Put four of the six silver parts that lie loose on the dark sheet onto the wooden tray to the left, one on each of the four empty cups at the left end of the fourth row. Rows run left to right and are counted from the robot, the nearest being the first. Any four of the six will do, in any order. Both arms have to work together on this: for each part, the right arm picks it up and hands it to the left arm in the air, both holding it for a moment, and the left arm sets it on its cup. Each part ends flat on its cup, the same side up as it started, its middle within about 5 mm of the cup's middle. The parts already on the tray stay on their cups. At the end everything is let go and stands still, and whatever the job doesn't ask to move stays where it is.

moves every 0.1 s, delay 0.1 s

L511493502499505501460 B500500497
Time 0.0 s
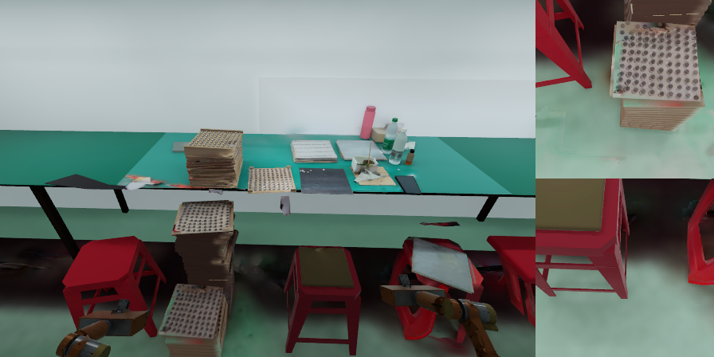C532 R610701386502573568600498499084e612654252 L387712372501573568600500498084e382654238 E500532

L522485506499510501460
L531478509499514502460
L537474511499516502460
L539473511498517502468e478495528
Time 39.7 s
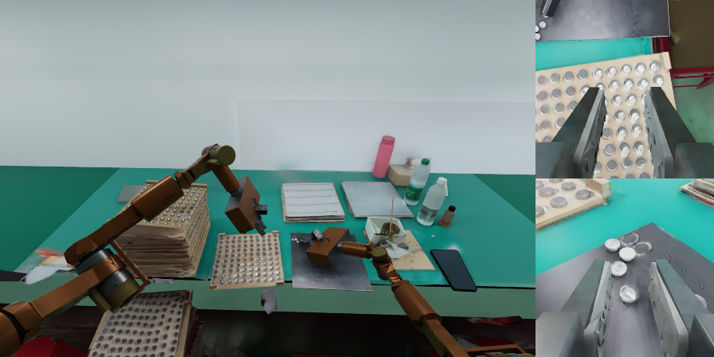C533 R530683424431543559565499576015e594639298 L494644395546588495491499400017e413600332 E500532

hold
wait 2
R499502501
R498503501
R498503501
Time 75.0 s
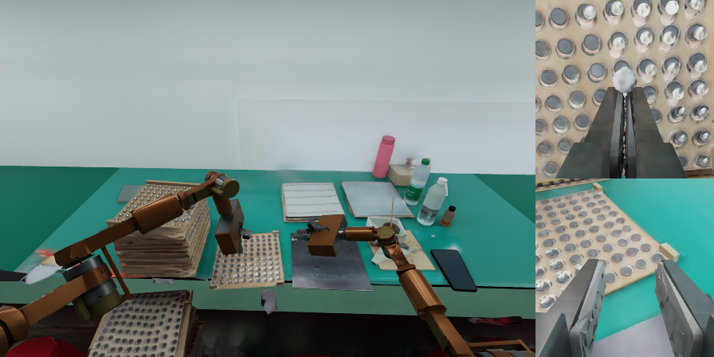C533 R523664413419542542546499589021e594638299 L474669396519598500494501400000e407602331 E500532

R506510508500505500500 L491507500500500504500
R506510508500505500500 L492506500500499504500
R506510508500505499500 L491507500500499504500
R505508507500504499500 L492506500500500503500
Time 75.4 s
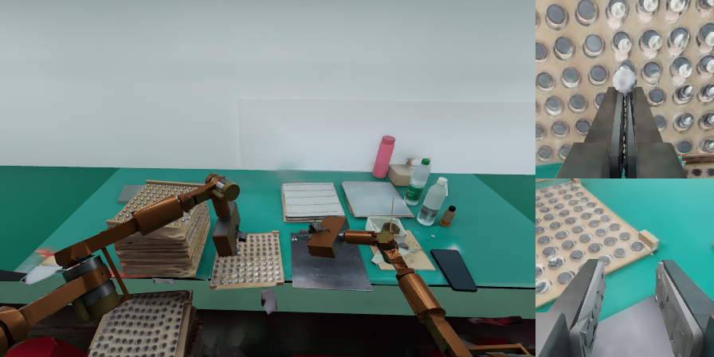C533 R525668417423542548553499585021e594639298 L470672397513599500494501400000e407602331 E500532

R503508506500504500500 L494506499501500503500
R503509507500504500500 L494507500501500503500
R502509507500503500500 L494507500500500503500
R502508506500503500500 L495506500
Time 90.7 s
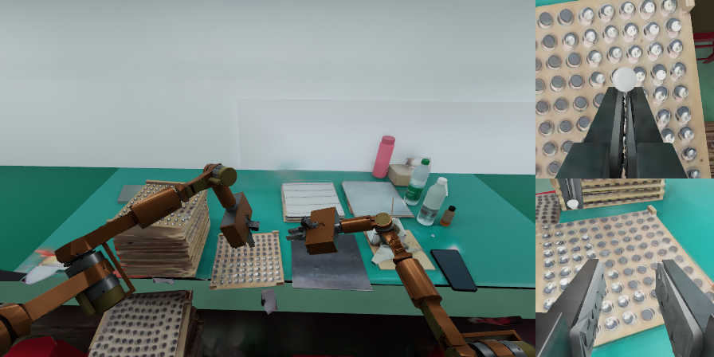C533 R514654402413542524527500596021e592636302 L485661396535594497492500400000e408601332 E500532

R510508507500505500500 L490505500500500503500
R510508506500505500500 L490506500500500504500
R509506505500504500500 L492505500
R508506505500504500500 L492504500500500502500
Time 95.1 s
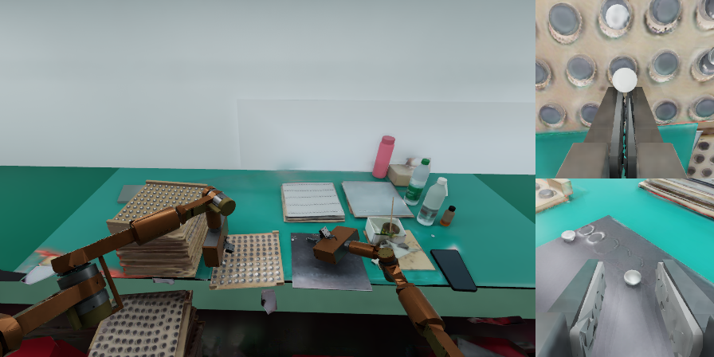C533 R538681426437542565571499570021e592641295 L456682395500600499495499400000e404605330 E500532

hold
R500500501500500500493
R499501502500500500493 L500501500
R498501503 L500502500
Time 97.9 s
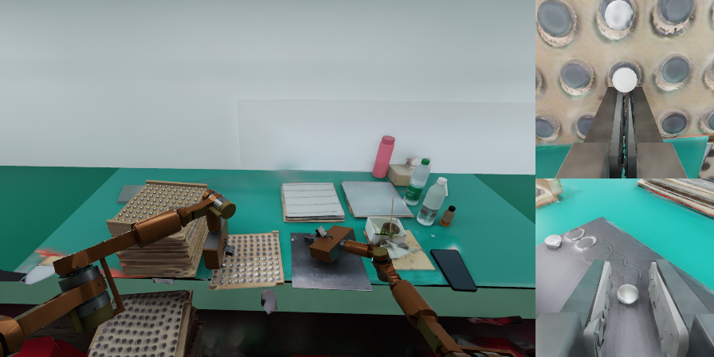C533 R536684429437542565571499570015e590638299 L456685396500600500495500400000e405606329 E500532

hold
hold
R500500500500500500486 L500500500500500500514
R500501500500500500486 L500501500500500500513
hold
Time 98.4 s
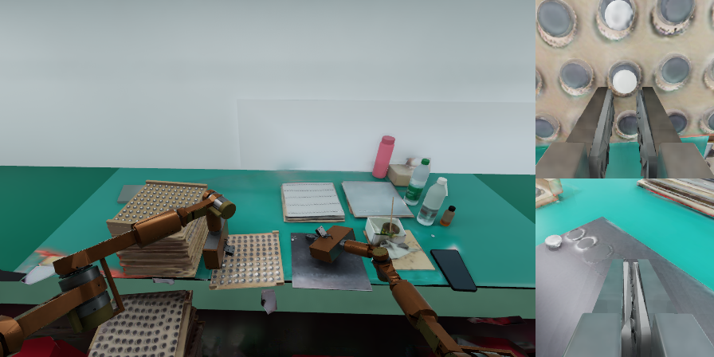C533 R536684429437542565571499570000e590638299 L456685396500600500495500400012e405606329 E500532

hold
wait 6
R500492500 L500492500
R500485500 L500485500
R493482491500495500500 L510483500500500496500
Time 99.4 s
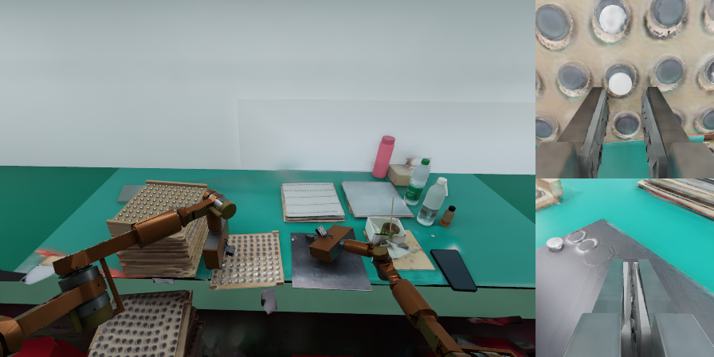C533 R536682429437542565571500570000e590638299 L457684395500600499494499400014e405606329 E500532

R485481482500489500500 L518482501500500493500
R480476475500485500500 L526478501499501491500
R476470471500483500500 L532474501499501489500
R475469469500483500500 L533473501500500487500
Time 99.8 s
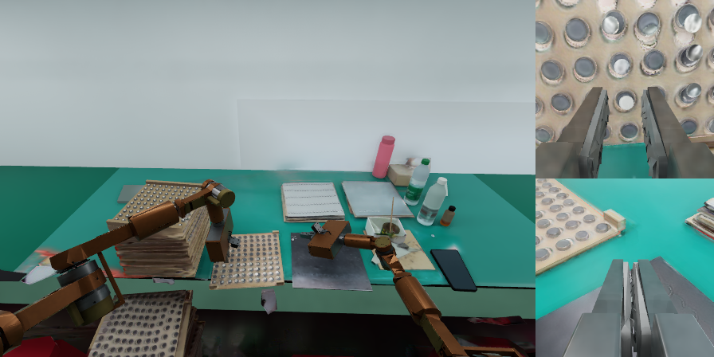C533 R528672420426542552557500582000e591638299 L465675395510599498494499400014e404604331 E500532

R475469469500483500500 L534473500500500487500
R475469470500482500500 L534473501499500488500
R474468470500482500500 L534473501499501488500
R475468470500482500500 L535472501499501488500
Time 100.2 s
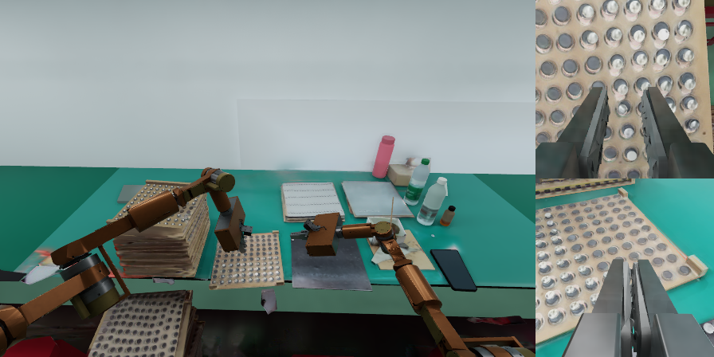C533 R517659407415542530533500594000e592636301 L480663396529596497493499400014e406602332 E500532

R475468469500482500500 L534473501499500488500
R479474475500486500500 L528478500500500490500
R484480482500490500500 L521483500500501492500
R491490492500495500500 L512491500500501496500
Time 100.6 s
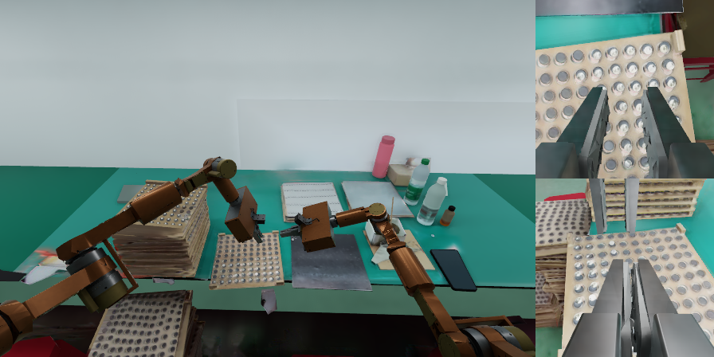C533 R507647396410542510511500599000e590632307 L493653396544590496493500400014e409599333 E500532

R495497499 L505497500
R496500501 L503498500
R496501501 L503498499
R496500501 L503498499
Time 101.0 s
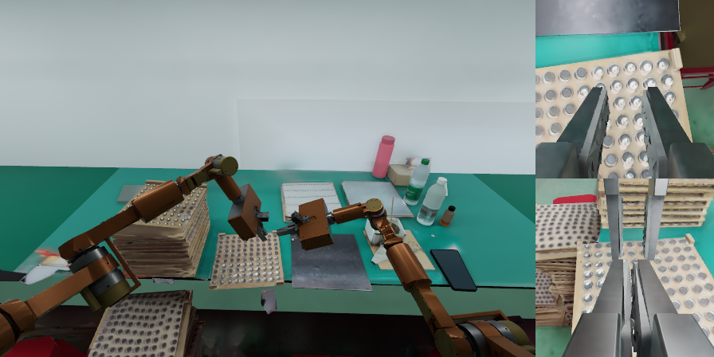C533 R505645395410542507508499600000e588631308 L495651396547588496492500400014e410599333 E500532

R496500501 L503499500
R496500501 L503499500
R496501500 L503498500
R496501500 L503498500
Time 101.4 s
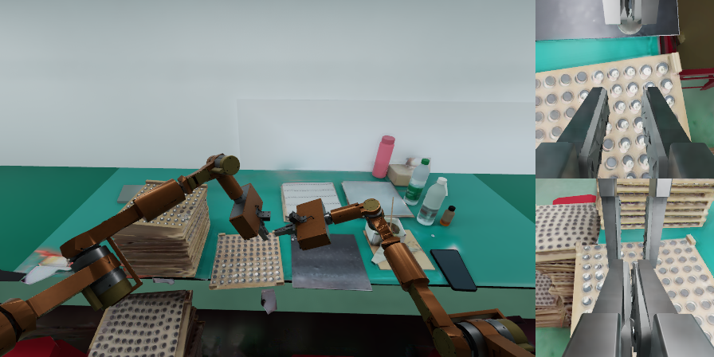C533 R503645395410542507508500600000e587630308 L497650396547588496492500400014e411598333 E500532

R497500500 L503499500
R499500500
hold
hold
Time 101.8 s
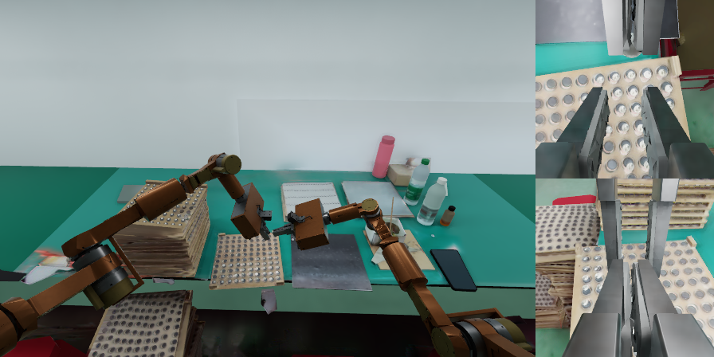C533 R502645395410542507508500600000e587630309 L498650396546588496492500400014e412597333 E500532

hold
R498500501 L500500500499499500494
R497500501 L500501500499499500494
R496500501
R496501501
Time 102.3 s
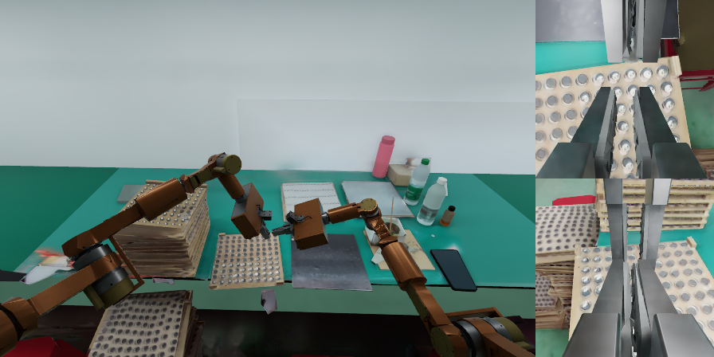C533 R502645395410542507508500600000e586630309 L497650396546589496492500400007e412597333 E500532

R496501501
R496500501
R496500501
R496500501
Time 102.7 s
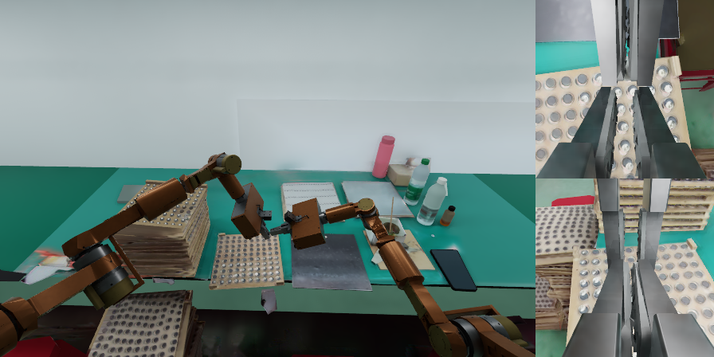C533 R500645396410542507508500600000e585629309 L497650396546589496492500400007e412597333 E500532

R498500500
R498501500
R497502500
R497502500
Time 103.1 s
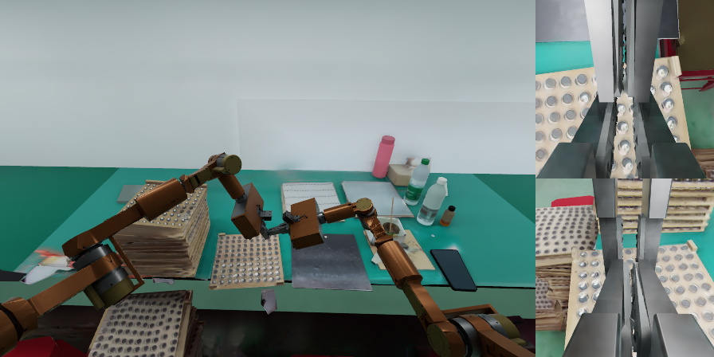C533 R499645396410542507508500600000e585629310 L497650396546589496492499400006e412597333 E500532

R498501500
hold
hold
hold
L500500500500500500494
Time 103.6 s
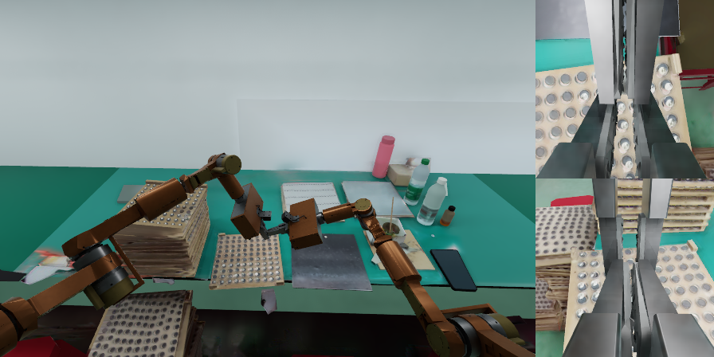C533 R498646396410542508508500600000e584628310 L497651396546589496493499400006e412597333 E500532

L500500499500500500494
hold
hold
hold
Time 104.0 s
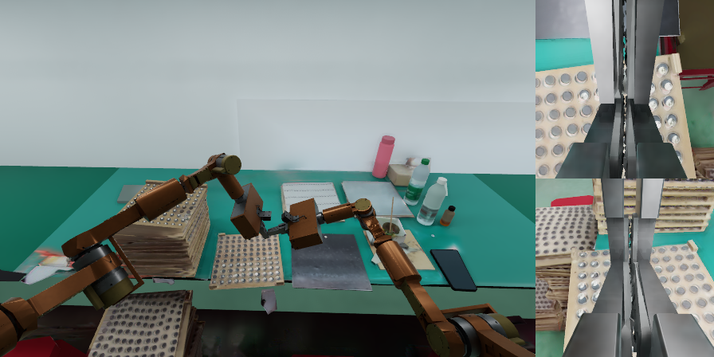C533 R498646396410542507508500600000e584628310 L497651396546589496493499400000e412598333 E500532

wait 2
R502499500
R503499500
R503499500
R504498500
R504498500
R502499500
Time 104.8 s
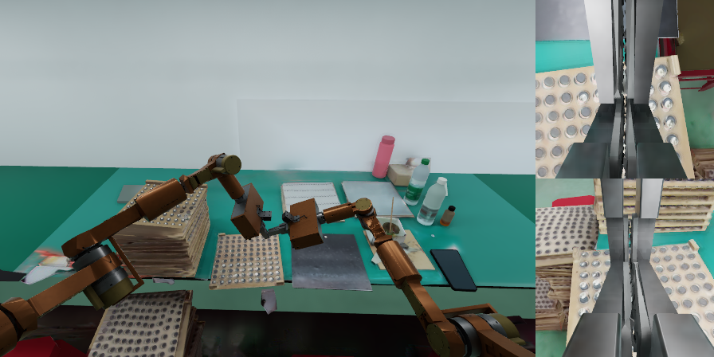C533 R498645396410543507508500600000e585628310 L497650395546589496493499400000e412598333 E500532

hold
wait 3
R500500500500500500520
R501500500500500500520
R501500500500500500507
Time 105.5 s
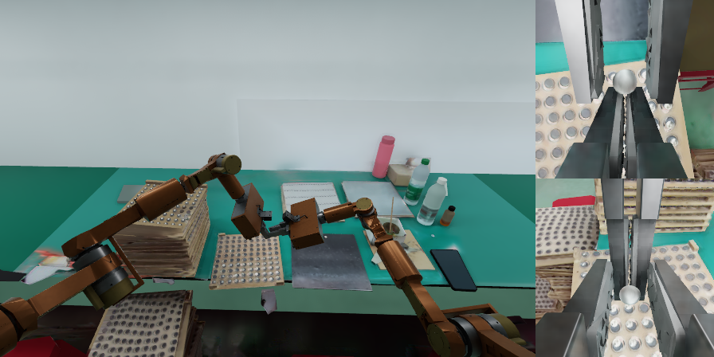C533 R499645396410542507508500600017e585629310 L498650395546588496493499400000e412598333 E500532

hold
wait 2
R505498499 L496502501
R510495499 L493504501
R509496500 L494503500
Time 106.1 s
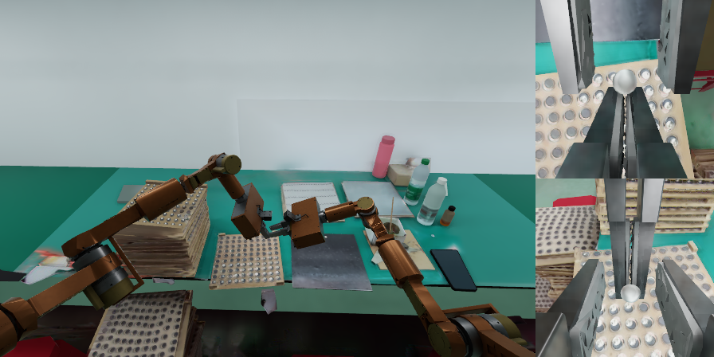C533 R500644395410542507507500600021e585629310 L497650395547588496493499400000e412598333 E500532

R508498500 L491504500500500502500
R507498499 L488506500501500503500
R508498500 L488507500501500503500
R508498500 L487507500500500504500
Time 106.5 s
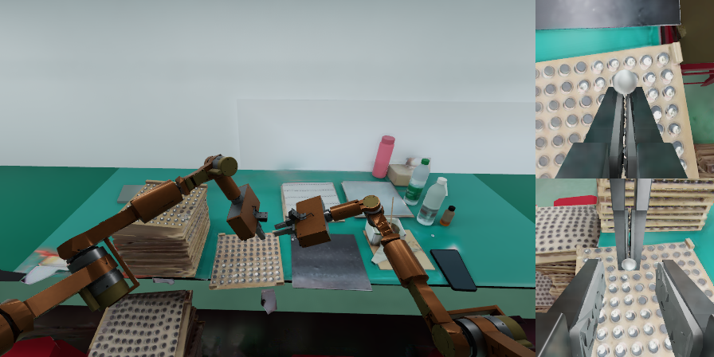C533 R503643395410543507507500600021e587629310 L494651396545589497492500400000e409599333 E500532

R507498499 L487507500500500504500
R508498500 L487507500500500504500
R508497500 L487507500500500504500
R508498500 L488507500500500503500
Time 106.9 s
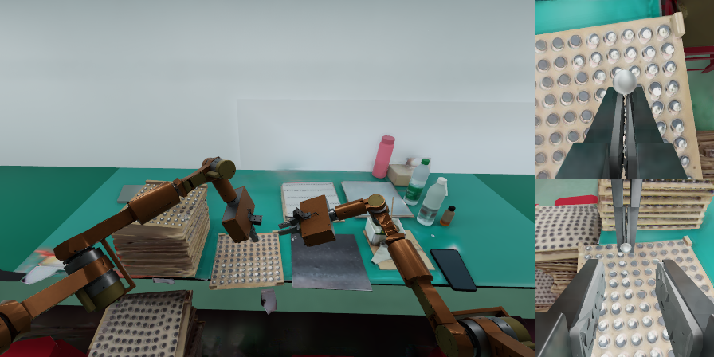C533 R506642395410542507507500600021e589630309 L488654396540592497492500400000e407599333 E500532

R508499499 L488507500500500503500
R508499499 L487507500500499504500
R508499500 L487507500500499504500
R508498500 L488507499500500503500
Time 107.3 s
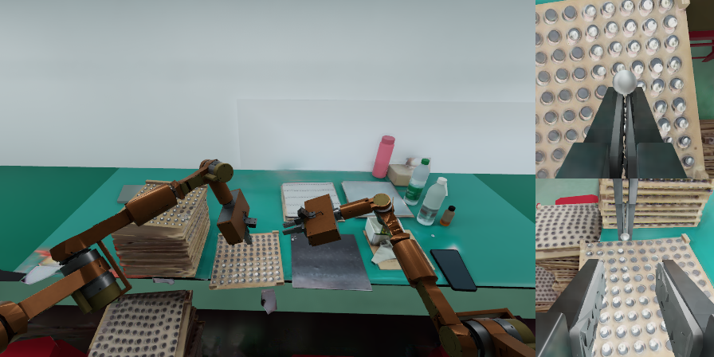C533 R510641395410542507507500600021e591630309 L482658396534594497493500400000e405600333 E500532

R508498499 L487507500500500503500
R508499499 L487508500500500504500
R508499500 L488507500500500504500
R508499500 L488507500500500504500
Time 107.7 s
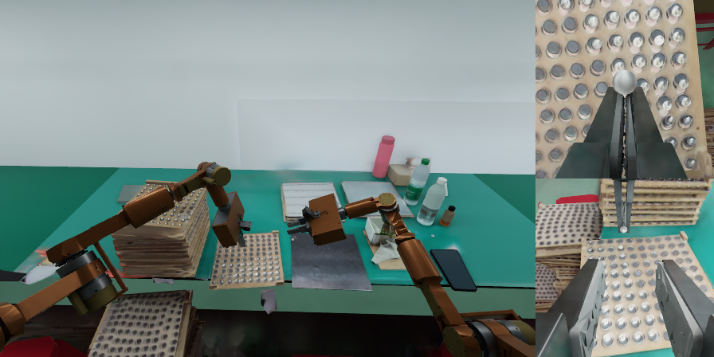C533 R513640395410542507507500600021e593631309 L477661396529596497493500400000e403601332 E500532

R508500500 L488508500501500504500
R508500499 L488508499501500503500
R508499499 L487508499500499503500
R508499500 L487507500500499504500
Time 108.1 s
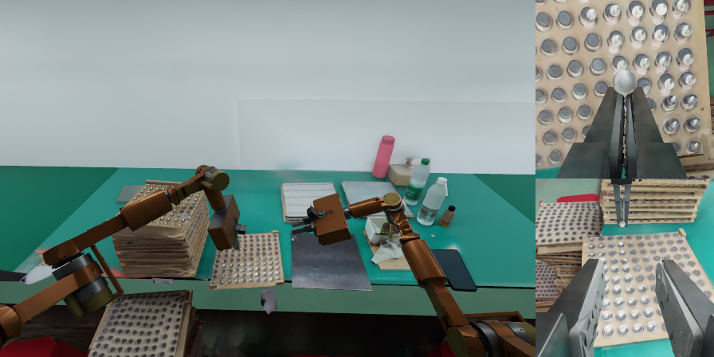C533 R517639394410542507507500600021e595631309 L472664396524597498493500400000e401602332 E500532

R508499500 L488507500500500504500
R508500499 L488508499500500503500
R508500499 L488508499500500503500
R508500500 L487508500500500504500
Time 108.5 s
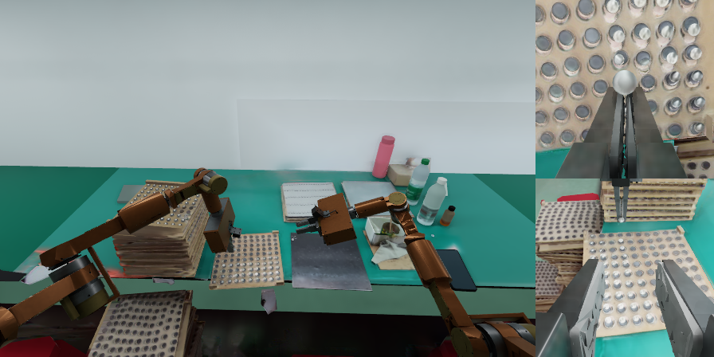C533 R520639394410542507507500600021e597631308 L467667395519598499493500400000e400603332 E500532

R508500500 L488508500500500504500
R508500499 L489508499500500504500
R508500499 L488508499500500504500
R508500500 L488508500500500503500
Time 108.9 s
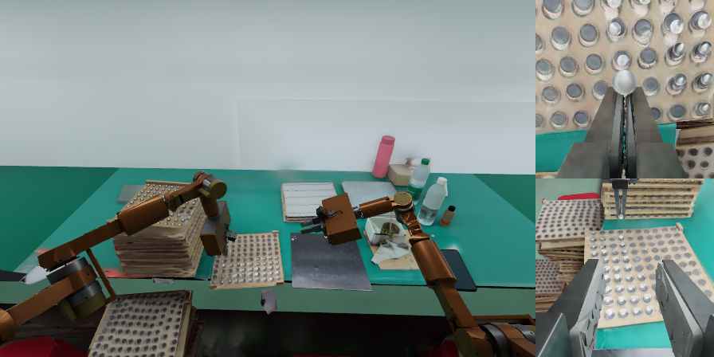C533 R523639394410542507507500600021e599631308 L462670395513599499493500400000e399604331 E500532

R508499500 L489508500500499503500
R508500499 L491508500500499503500
R507500499 L492508499500500503500
R506500500 L492508500500500503500
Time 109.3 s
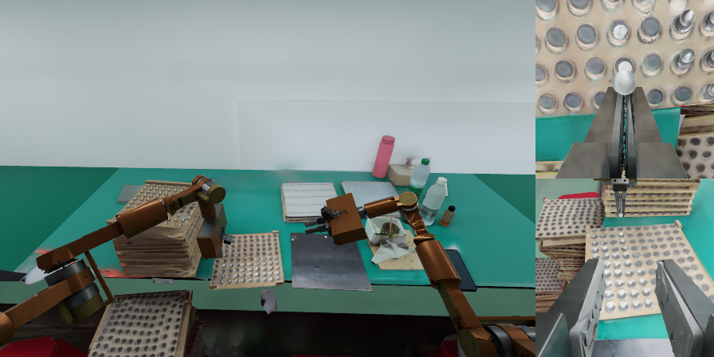C533 R527639394410542507508500600021e601632308 L457673395508600499494500400000e398605331 E500532

R506500500 L493507500500500503500
R505500500 L494506500
R504500500 L494505500500500502500
R504500500 L494505499
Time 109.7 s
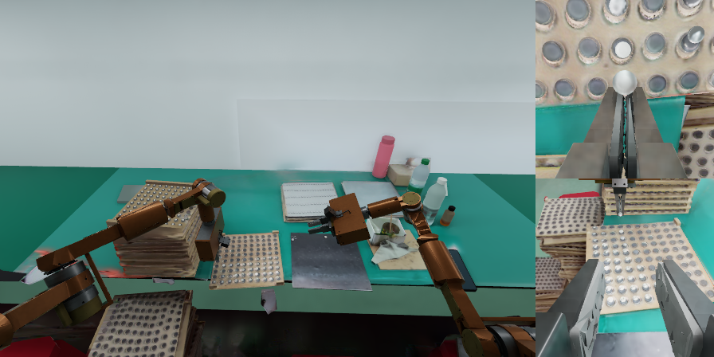C533 R529639393410542507508500600021e602632308 L454676395505600499494499400000e398605330 E500532

R504501499 L495505499500500502500
R503501499 L496504500
R503500500 L497503500
R503500500 L496503500501500501500
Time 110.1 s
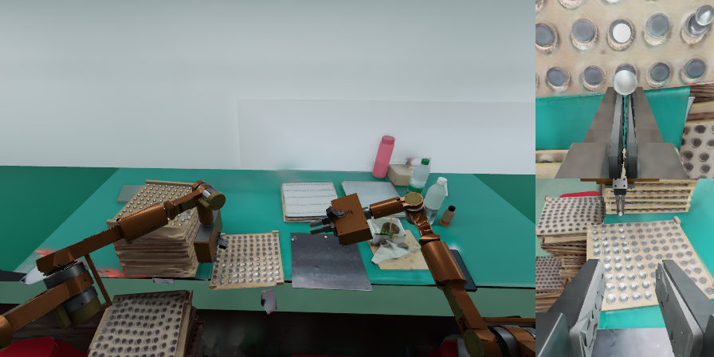C533 R530639393410542507508500600021e603632308 L452678395502600499495499400000e397606330 E500532

R502500500 L498503499
R503500500 L499504500e504504498
R504500500 L499504500
R504500500 L499504499
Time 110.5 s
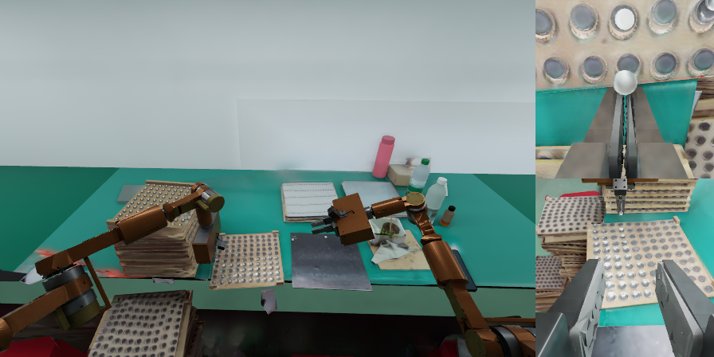C533 R531638393410542507508500600021e604632308 L450679396501600500495501400000e397607329 E500532

R504500499 L500504500499500501500
R504501499 L500504500
R504501500 L501504500
R504500500 L500504500
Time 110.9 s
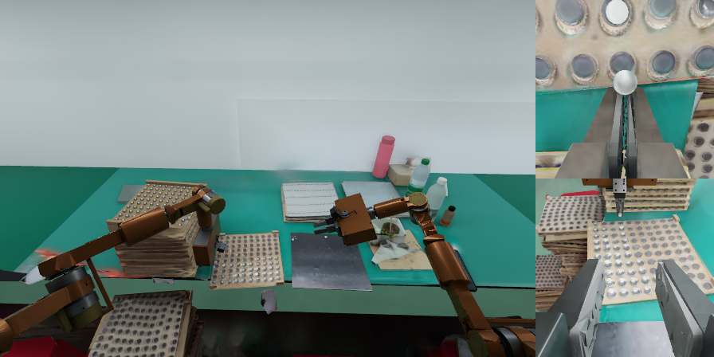C533 R533638393410542507508500600021e605632307 L450681395500600499495499400000e398607329 E500532

R504500500 L499504500
R504501500 L499504500
R503500500 L500502499
hold
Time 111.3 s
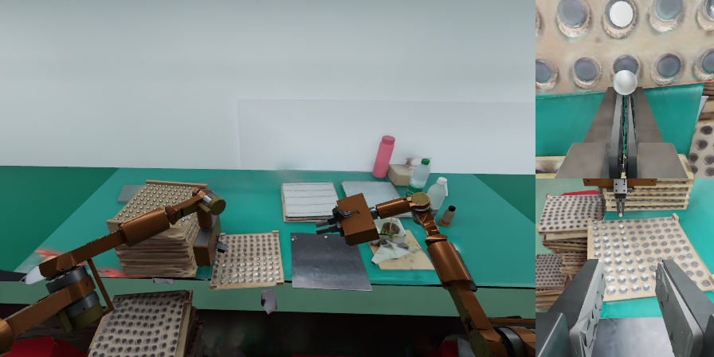C533 R535638393410542507508500600021e605632307 L450682395500600499495499400000e399608329 E500532

hold
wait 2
L501502501
L501504500
L501504500
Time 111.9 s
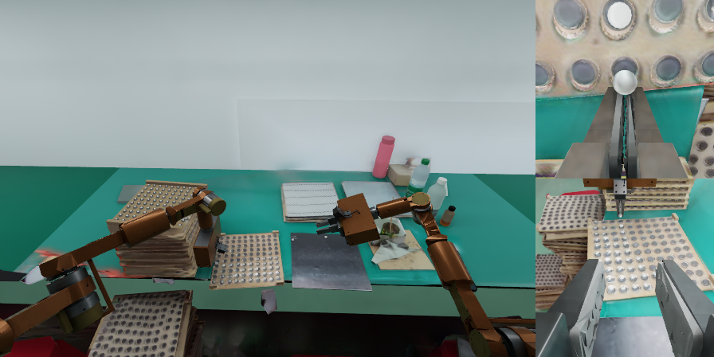C533 R535638393410542507508500600021e606632307 L450683395500600499495499400000e399608329 E500532

L502504500
L501502500
hold
hold
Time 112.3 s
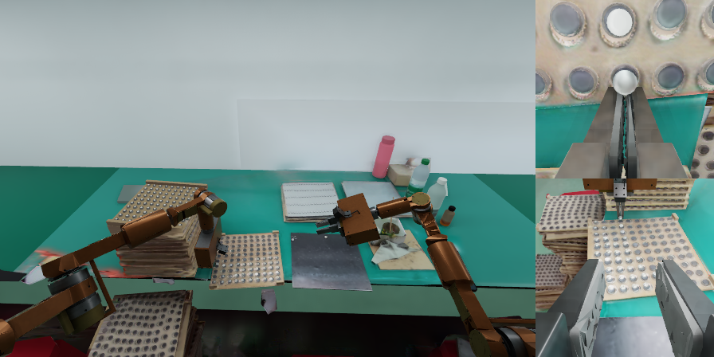C533 R535638393410542507508500600021e606632307 L451684395500600499495499400000e400608329 E500532

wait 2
L500502500
L500504500
L499504500
L499503500
L500502500
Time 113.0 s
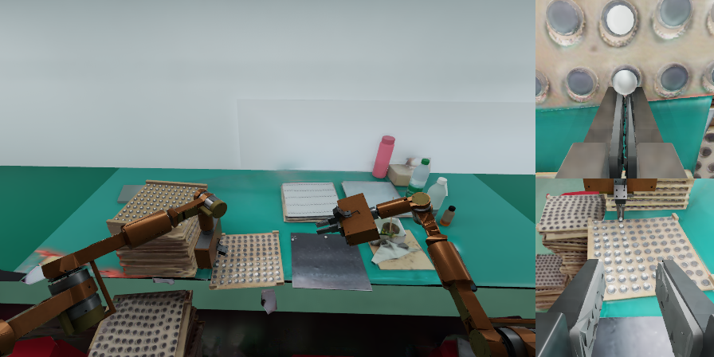C533 R535638393410542507508500600021e606632307 L451685395500600499495499400000e400608329 E500532

hold
hold
hold
L500500500501500501514
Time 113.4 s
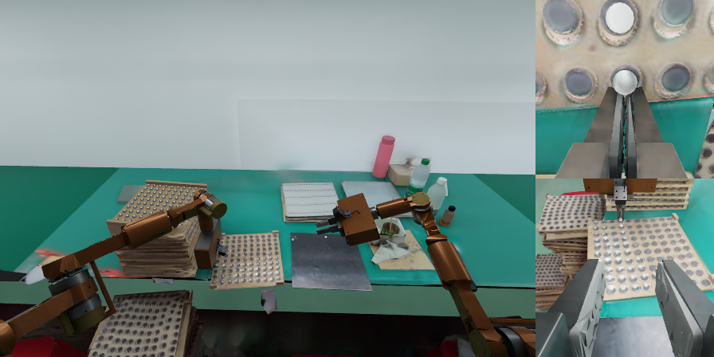C533 R535638393410542507508500600021e606632307 L450685395500600499495499400000e400608328 E500532

L500500499500500501513
hold
hold
hold
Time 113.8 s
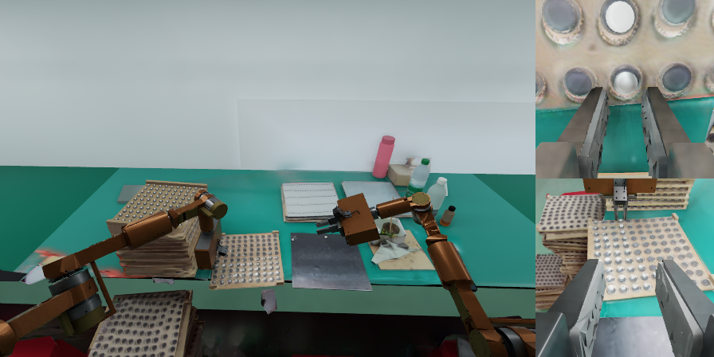C533 R535638393410542507508500600021e606632307 L450685396499600500495500400014e400608329 E500532

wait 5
L500493500
L500486500
L513471500
L527457500
L530455500
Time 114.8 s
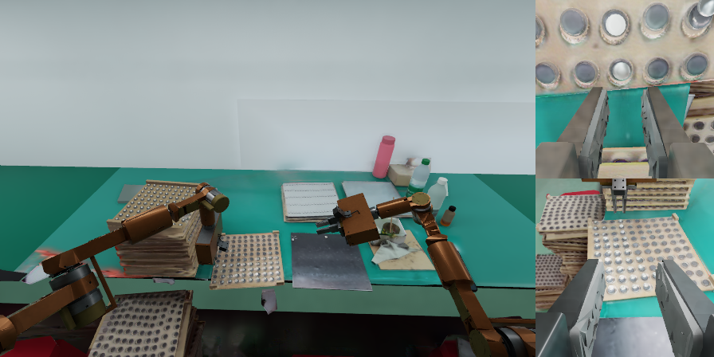C533 R535638393410542507508500600021e606632307 L451679395498600499495499400014e400606330 E500532

L528459499
L516477500
L505494501
hold
